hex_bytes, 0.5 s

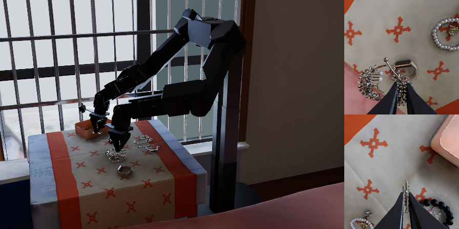R -363 725 1760, -22 97 -8, 22 13 97, 8. L -218 687 1472, -14 99 -1, 36 6 93, 11. Base. Camera 795, 0 34 94, 100 0 0

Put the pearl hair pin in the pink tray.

9159EE71A82E7D9533F8E800800800800800800F578008007FE
